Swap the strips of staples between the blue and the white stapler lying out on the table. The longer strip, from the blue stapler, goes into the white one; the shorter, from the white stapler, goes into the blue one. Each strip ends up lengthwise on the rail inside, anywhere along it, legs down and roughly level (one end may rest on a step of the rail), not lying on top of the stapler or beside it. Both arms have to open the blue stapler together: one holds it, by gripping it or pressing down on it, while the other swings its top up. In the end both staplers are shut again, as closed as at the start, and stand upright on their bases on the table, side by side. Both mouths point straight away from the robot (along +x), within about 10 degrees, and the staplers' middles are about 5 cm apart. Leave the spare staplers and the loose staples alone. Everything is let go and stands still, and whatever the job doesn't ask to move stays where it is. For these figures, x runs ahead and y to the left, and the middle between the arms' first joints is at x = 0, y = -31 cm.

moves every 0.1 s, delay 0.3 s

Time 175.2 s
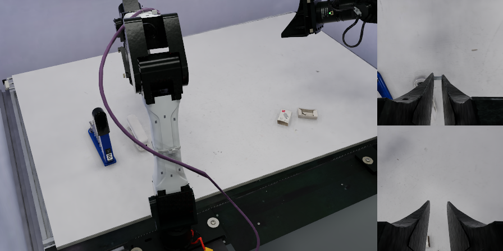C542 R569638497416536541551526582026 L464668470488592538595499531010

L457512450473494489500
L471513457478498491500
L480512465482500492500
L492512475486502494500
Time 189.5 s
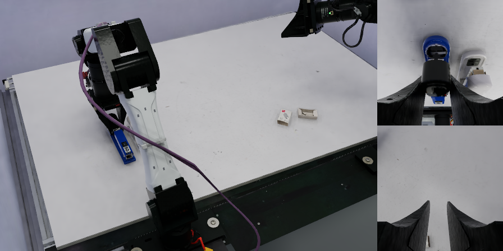C542 R569638497416536541551526582026 L454685445503600494590500544029

L504501492496500498514
L499500500500500500500
L500500500500500500510
L499498502
L499495502
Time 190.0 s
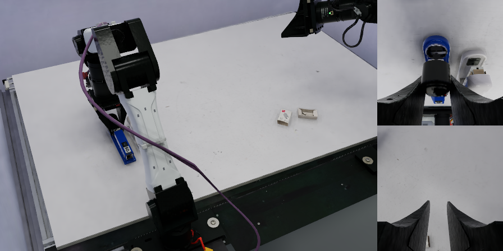C542 R569638497416536541551526582026 L455685445504600493590500544035

L499495502
L499495502
L499495502
L498492502
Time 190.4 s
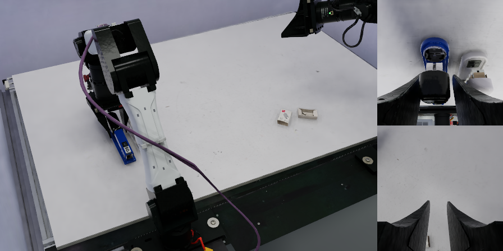C542 R569638497416536541551526582026 L455686444504600492590500544040

L498489502503500502500
L498482504505500503500
L497474505508500504500
L497463506511500506500
L497453506514500508500
L502445502518500510507
L507443496521500511507
L515445488524500512516
L519446485528500514511
L523446484531500516521
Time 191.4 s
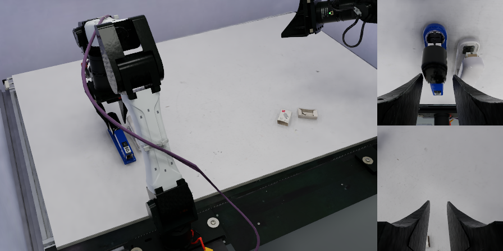C542 R569638497416536541551526582026 L455677445499600501590500544043

L524445485534499517513
L513459495526499513510
L502475503518498509500
L493490510510498505500
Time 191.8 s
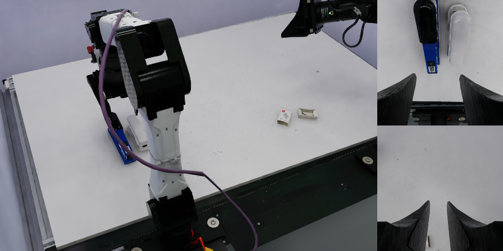C542 R569638497416536541551526582026 L465661435488596526590500543069

L492501509504498503500
L494501506503499503500
L494499505503499503500
L494498505504499503500
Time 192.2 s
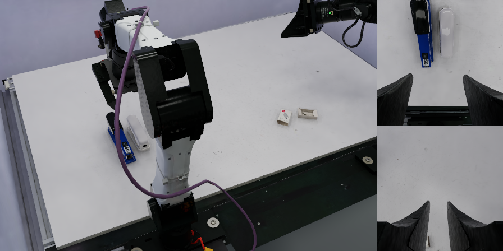C542 R569638497416536541551526582026 L468654435483591538590499543069

L494498505504499503500
L494497505504499503500
L495498504504499503500
L495498504504499503500
L495498504504499503500
L495497504504499503500
L494497504504499503500
L495497503503499503500
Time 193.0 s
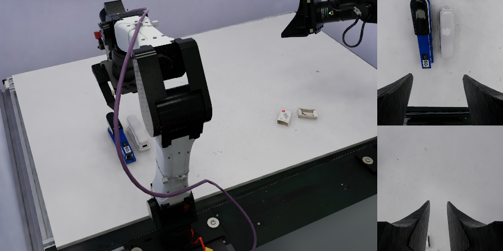C542 R569638497416536541551526582026 L468655435482591538590499543069

L496496503503499502500
L496496502503499502500
L496496502503499502500
L496496503503499502500
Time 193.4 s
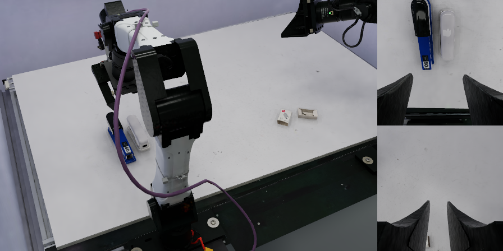C542 R569638497416536541551526582026 L467655436482590539590500544069

L496496502503499502500
L496496503503499502500
L496496503503499502500
L496496503503500502500
L496496503503500502500
L496496502503500502500
L496496502503500502500
L496496502503500502500
L496496502503500502500
L496496503503500502500
L497497502503500502500
L497497501
L498497500
L498496500
L497496500
L498496500
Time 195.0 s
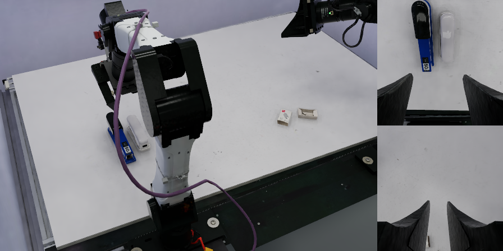C542 R569638497416536541551526582026 L467655436481590539590500544069

done
